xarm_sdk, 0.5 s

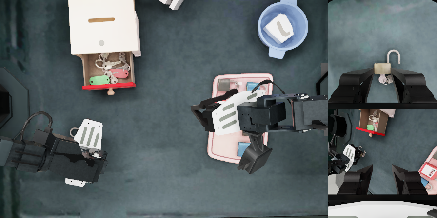R -13 -58 181, 4 65 -76, 26 -74 -62, 39. L -105 224 14, 11 32 -94, 95 -31 0, 29. Camera -2 16 869, -2 0 -100, -1 -100 0
right.set_servo_cartesian([-13.1, -58.2, 180.6, -141.0, -11.4, 10.4])
right.set_gripper_position(600)
left.set_servo_cartesian([-105.3, 223.6, 14.0, 179.8, -19.6, 72.3])
left.set_gripper_position(448)

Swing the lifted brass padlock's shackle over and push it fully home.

right.set_servo_cartesian([0.3, -66.5, 225.3, -128.6, -6.3, 1.3])
right.set_gripper_position(590)
left.set_servo_cartesian([-102.6, 222.2, 19.0, 179.1, -19.2, 72.5])
left.set_gripper_position(0)
